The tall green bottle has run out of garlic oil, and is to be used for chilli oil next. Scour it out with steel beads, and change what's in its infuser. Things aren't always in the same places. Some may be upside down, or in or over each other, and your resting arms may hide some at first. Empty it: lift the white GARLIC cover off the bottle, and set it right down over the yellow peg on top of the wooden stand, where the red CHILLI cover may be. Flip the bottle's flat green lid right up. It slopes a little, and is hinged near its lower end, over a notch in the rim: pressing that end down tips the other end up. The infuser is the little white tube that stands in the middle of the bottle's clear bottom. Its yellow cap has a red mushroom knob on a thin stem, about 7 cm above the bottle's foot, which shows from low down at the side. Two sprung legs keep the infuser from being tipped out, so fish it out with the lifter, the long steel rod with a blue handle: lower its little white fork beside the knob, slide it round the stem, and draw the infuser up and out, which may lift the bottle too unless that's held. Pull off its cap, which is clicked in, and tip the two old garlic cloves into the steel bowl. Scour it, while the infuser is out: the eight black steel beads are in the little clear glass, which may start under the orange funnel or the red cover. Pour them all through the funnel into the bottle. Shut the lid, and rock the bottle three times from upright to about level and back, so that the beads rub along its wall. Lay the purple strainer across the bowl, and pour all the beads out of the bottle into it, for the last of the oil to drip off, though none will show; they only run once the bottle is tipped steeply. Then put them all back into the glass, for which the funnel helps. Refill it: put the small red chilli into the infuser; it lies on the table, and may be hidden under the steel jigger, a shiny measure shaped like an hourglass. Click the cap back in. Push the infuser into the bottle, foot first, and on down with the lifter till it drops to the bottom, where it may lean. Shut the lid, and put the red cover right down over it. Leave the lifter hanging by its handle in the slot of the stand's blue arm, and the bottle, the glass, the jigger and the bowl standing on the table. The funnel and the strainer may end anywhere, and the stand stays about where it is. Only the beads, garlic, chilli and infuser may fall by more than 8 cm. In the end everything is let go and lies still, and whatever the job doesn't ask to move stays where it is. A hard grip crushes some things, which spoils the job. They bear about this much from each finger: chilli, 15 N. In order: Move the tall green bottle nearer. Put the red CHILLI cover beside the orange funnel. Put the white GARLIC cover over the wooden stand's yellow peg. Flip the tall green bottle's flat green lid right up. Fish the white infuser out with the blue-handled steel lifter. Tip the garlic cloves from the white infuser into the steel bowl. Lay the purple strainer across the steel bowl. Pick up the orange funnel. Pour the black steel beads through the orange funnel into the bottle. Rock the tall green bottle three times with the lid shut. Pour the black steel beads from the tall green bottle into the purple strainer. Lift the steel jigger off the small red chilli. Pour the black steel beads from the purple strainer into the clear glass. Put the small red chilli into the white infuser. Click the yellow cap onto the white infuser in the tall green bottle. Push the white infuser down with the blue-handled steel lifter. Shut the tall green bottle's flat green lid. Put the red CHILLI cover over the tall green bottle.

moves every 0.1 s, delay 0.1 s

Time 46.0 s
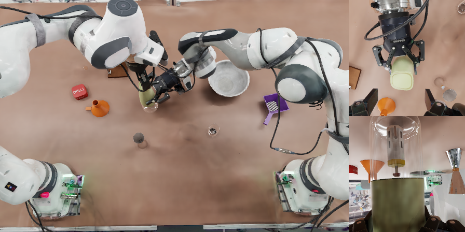C570 R458734354417522449552500415068e585639334 L464699356499600500541500409073e379596281

L501512494500504499500
L502512494500504500500
L502512494500505500500
L502509495500504500500
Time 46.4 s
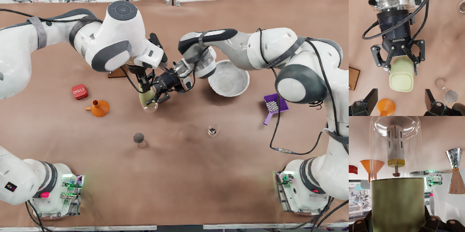C570 R458734354417522449552500415068e585639334 L464702355499600500541500409073e379596281

L503507496500504500500
L502505497500504500500
L503505497500504500500
L503505497500504500500
L503505497500504500500
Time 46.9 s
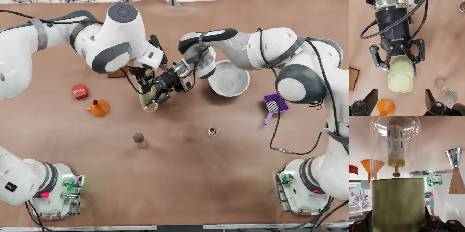C570 R458734354417522449552500415068e585639334 L464702355500600500540500408073e379596281

L502504498499503500500
L501503499
L501502500
hold
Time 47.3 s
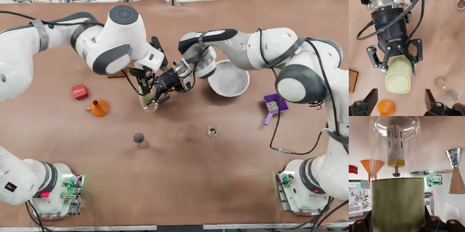C570 R458734354417522449552500415068e585639334 L464703354499600500537500407073e380596281

hold
hold
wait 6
L504503498500498499500
L507508496500497500500
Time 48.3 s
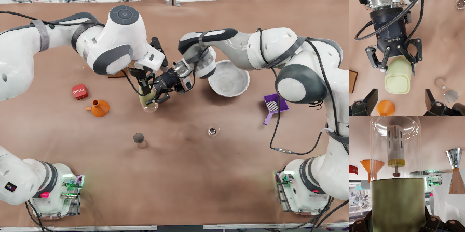C570 R458734354417522449552500415068e585639334 L464704354500600499537499407073e380596282

L507514495500497500500
L505518495500497500500
L504519495500496500500
L501515496501496501500
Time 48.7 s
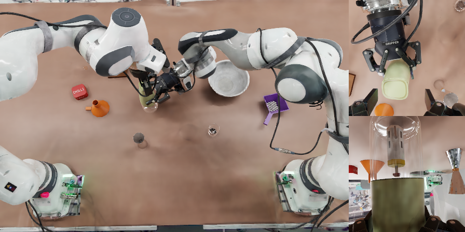C570 R458734354417522449552500415068e585639334 L466707354501600499538499407073e381597283

L499513496501497501500
L498511496501497501500
L497511496502498501500
L497512496502498501500
